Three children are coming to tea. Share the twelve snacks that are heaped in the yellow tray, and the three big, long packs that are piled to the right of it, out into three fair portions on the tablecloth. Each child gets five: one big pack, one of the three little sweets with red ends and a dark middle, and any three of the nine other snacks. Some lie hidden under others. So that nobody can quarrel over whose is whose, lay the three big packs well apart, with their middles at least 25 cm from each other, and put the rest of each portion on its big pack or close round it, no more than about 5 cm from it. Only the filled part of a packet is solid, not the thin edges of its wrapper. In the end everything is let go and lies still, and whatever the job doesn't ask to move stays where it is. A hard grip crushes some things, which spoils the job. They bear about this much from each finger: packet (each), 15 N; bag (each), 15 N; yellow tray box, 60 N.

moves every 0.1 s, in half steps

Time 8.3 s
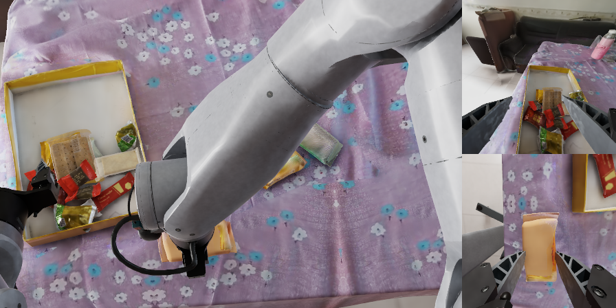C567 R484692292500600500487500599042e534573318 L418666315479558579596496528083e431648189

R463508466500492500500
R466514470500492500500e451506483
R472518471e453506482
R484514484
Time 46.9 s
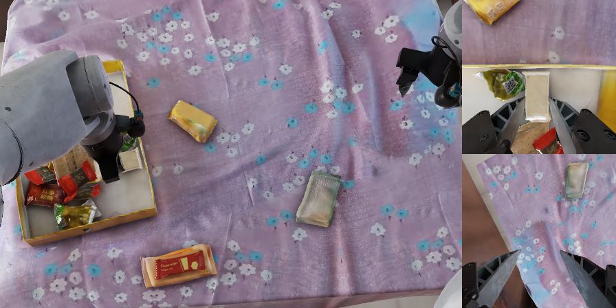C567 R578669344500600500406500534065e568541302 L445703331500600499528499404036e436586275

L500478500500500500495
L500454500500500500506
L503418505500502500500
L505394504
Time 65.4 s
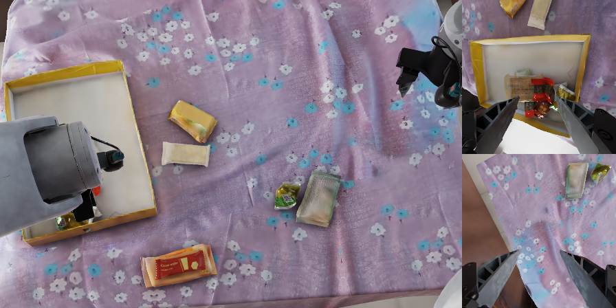C567 R578669344500600500406500534065e568541302 L435682318480593530529535411059e420562258

L496506501492536510500
L495506503492536510500
L495506503492536510500
L497506503492536510500
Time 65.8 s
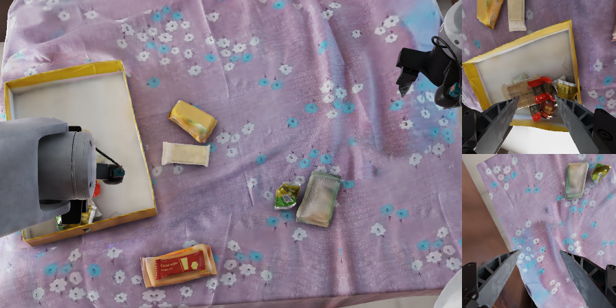C567 R578669344500600500406500534065e568541302 L435684319482594529498529404059e426559261

L495506503494536511500
L496506501494536511500
L496508499492536510500
L497506501492536510500
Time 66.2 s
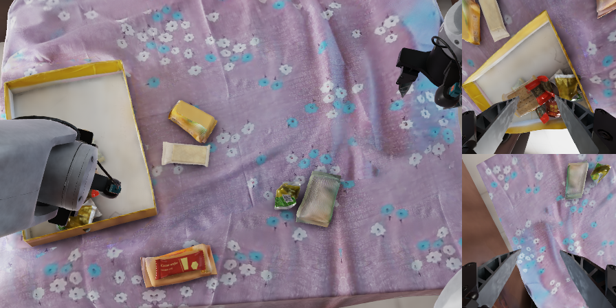C567 R578669344500600500406500534065e568541302 L434685319483594529470524407059e430557263

L495506503492536510500e512500508
L495506503492536510500e510502508
L497508501492536510500
L498510499492536510500
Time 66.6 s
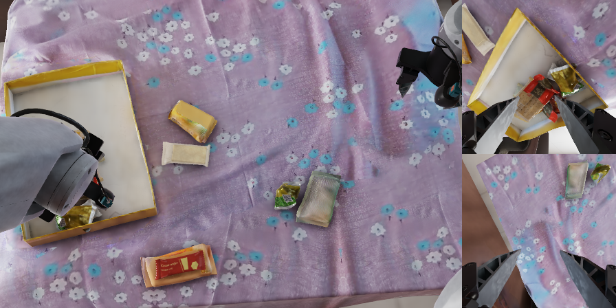C567 R578669344500600500406500534065e568541302 L434687319484595528445516418059e433557265

L497508501492536510500
L497506503492536510500
L499506504492536510500
L497506501492536510500
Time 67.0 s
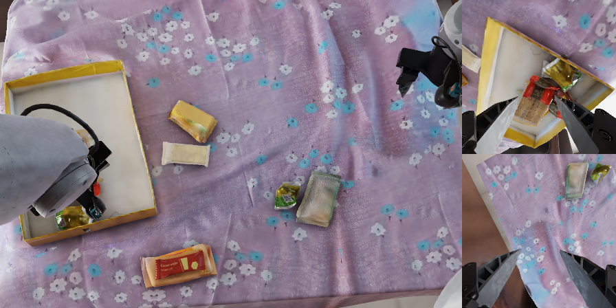C567 R578669344500600500406500534065e568541302 L434688319485595527425507435059e438557267

L497506501493536508500
L497506501493536508500
L497508503494534511500
L497510503494532511500
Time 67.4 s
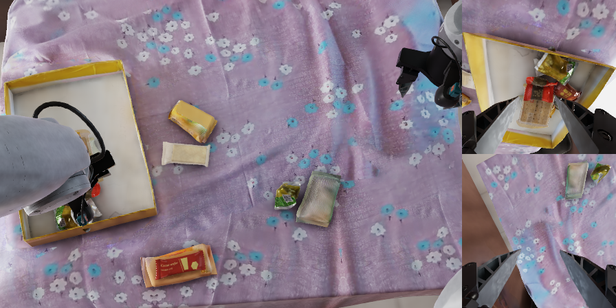C567 R578669344500600500406500534065e568541302 L433689320485595526410498456059e441557269

L499520504494518504500e497518508
L497526503e487524506
L501526504
L502518501
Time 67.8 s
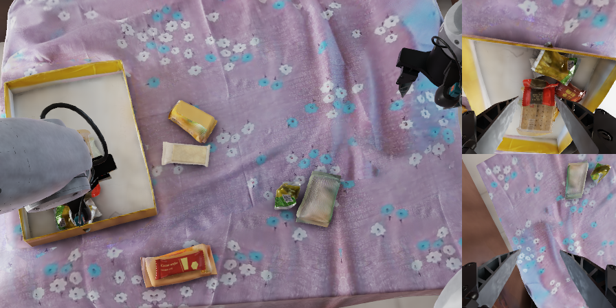C567 R578669344500600500406500534065e568541302 L432693321485596525408496460059e441561270

L499514502
L499514502
L499516502
L501518503
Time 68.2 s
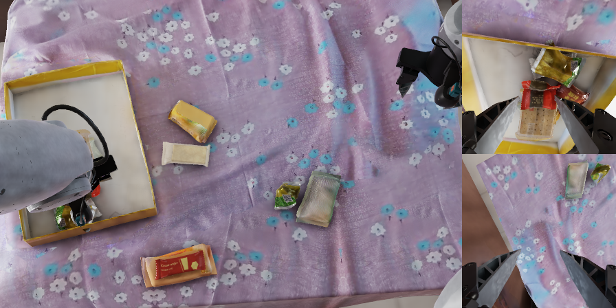C567 R578669344500600500406500534065e568541302 L432696321485596525408497460059e441563271

L499516502
L500510500
L500506500
L502504501
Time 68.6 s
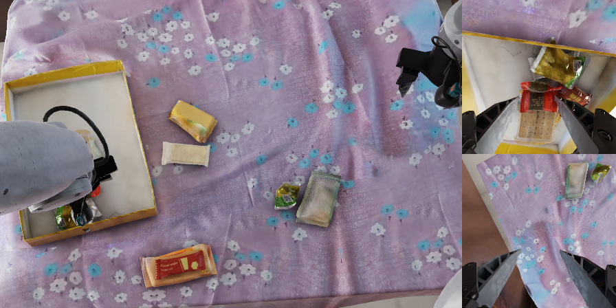C567 R578669344500600500406500534065e568541302 L432697322485596525408497460059e440564272

hold
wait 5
L500500500500500500495
L500500500500500500495
L500500500500500500491
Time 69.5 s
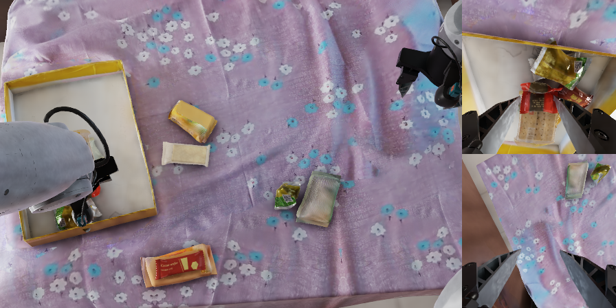C567 R578669344500600500406500534065e568541302 L432697322486596525408497461055e440565272

L500500500500500500491
L500500500500500500491
L500500500500500500491
L500500500500500500491
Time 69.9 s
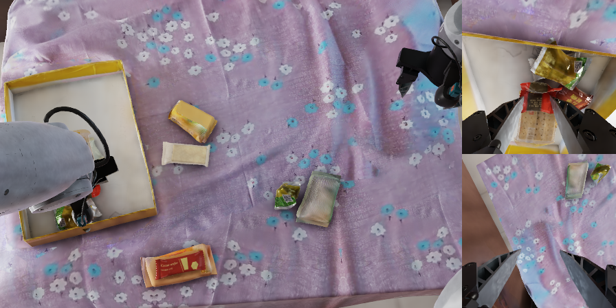C567 R578669344500600500406500534065e568541302 L432697322486596525408497461041e440565272

L500500500500500500491
L500500500500500500491
L500500500500500500495
L500500500500500500495
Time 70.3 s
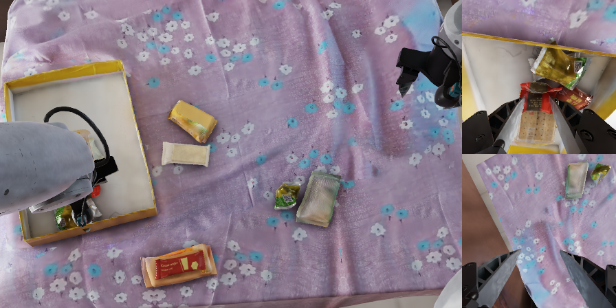C567 R578669344500600500406500534065e568541302 L432697322486596525408497461040e440565272

L500500500500500500495
L500500500500500500506
hold
hold
L500478500
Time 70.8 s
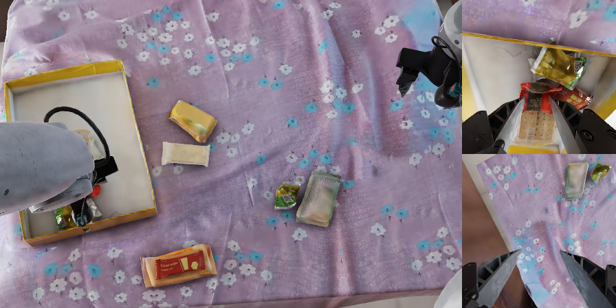C567 R578669344500600500406500534065e568541302 L432697321486596525408496461040e441564272

L502458501
L526452492
L551460481500502500500
L551472481
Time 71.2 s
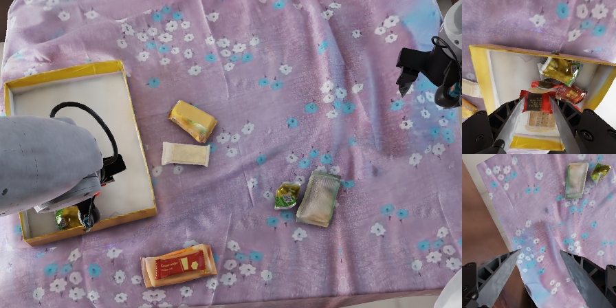C567 R578669344500600500406500534065e568541302 L437690319486596525408496461040e443558269

L551484481496504499500
L561494476494504498500
L553496480
L551498479494504498500
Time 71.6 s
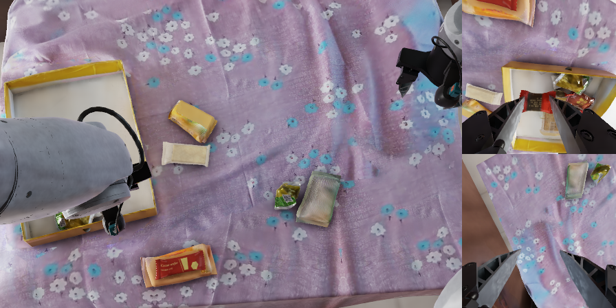C567 R578669344500600500406500534065e568541302 L448688315487597522407496464040e447555269

L559500475492504497500
L546500482494504498500
L544500483492506497500e502502501
L554502478491508497500e503504503
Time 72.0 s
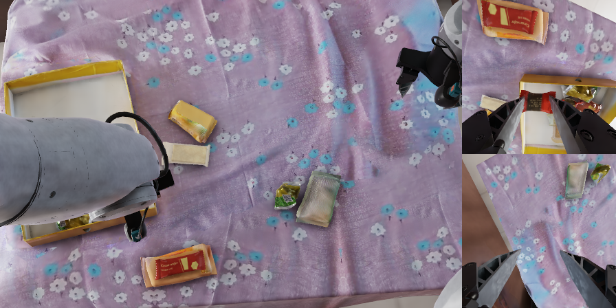C567 R578669344500600500406500534065e568541302 L458688311489598518406496467040e449555270

L566504474489508494500
L563506470487508496500
L560508474489510496500
L556510479489510496500
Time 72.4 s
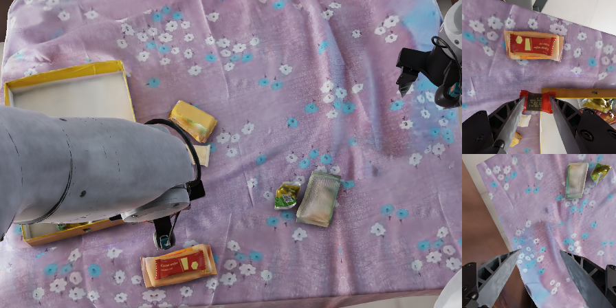C567 R578669344500600500406500534065e568541302 L469690307493599512404496473040e452556271

L552512477489508496500e494524511
L549514481489506496500e488528511
L547520480489506494500
L543520485491506495500
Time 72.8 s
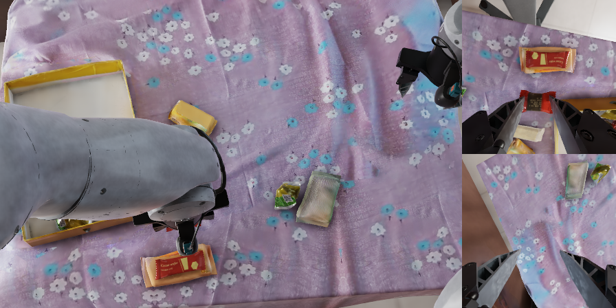C567 R578669344500600500406500534065e568541302 L479693302496600503402497479040e452561274

L537522483491506497500
L534522486492504497500e494534513
L522516491e483530507
L517516493
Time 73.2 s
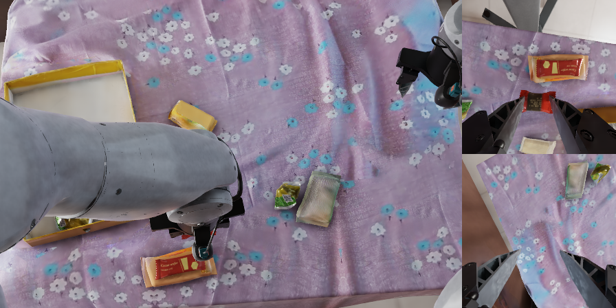C567 R578669344500600500406500534065e568541302 L485696300497600499402497482040e452566276

L510518495498502499500
L508520494
L503512497e484522503
L501510498e478522501
